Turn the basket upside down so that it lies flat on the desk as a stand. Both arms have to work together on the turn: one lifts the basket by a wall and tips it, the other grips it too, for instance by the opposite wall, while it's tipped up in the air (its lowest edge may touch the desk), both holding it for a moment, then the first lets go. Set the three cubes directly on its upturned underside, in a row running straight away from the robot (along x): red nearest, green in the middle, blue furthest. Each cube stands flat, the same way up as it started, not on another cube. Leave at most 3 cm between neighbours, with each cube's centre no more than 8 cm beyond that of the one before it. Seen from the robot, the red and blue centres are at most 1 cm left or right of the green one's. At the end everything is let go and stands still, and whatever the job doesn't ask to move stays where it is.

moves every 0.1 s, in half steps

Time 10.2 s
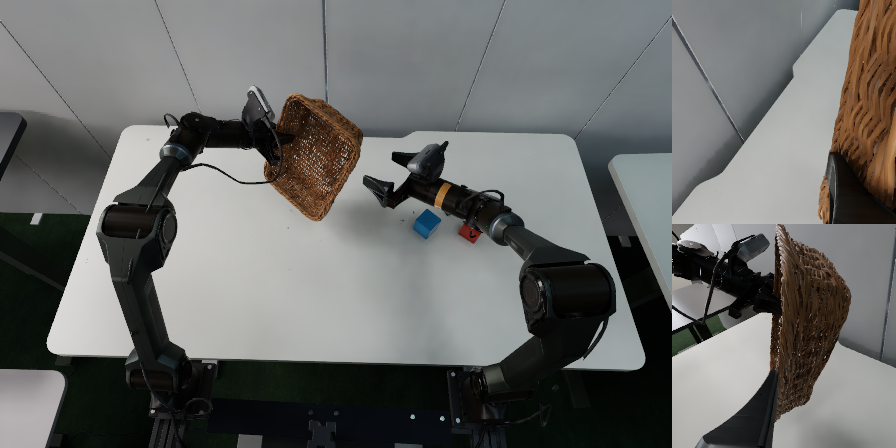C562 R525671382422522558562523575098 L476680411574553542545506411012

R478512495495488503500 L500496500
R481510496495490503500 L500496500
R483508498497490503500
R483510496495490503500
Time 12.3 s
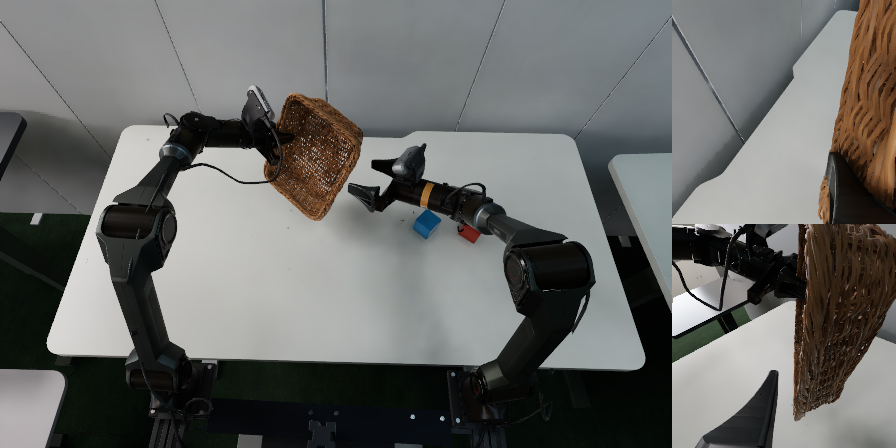C562 R515678383414522546551530581098 L476679411574553542545507411012

R453526544507506502500
R464522540507508504500
R471516534508510506500
R476512530508510508500
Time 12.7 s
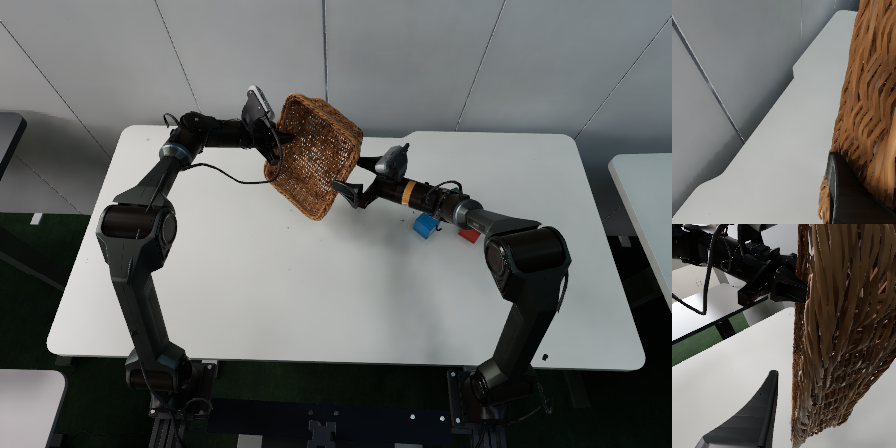C562 R508682388414518549552529580098 L476679411574553542545507411012

R479508526508508508500
R482502521508506506500
R487498515506504507500
R489496513505504505500
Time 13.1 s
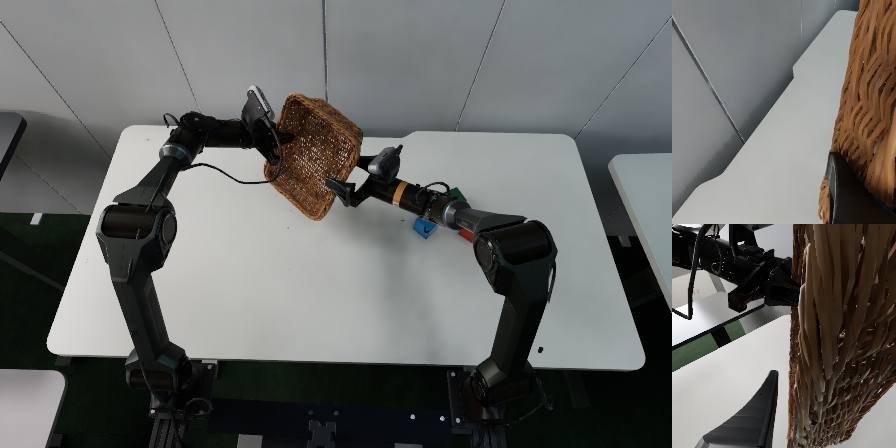C562 R504683390415514551553529580098 L476679411574553542545507411012

R489496513
R487496513
R489496513
R494498510502502500460
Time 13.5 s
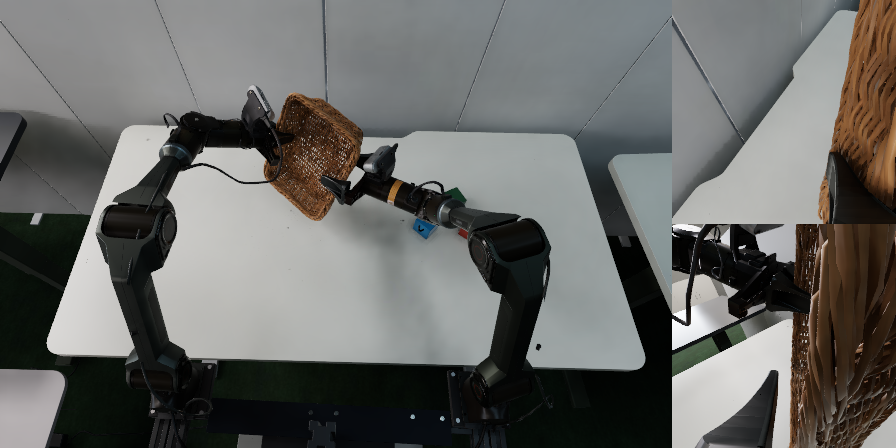C562 R502683392415512551552529580091 L476679411574553542545507411012

R500500508500502500460
R504502507500504498460
R506504507500504498476
R508504508500504498478
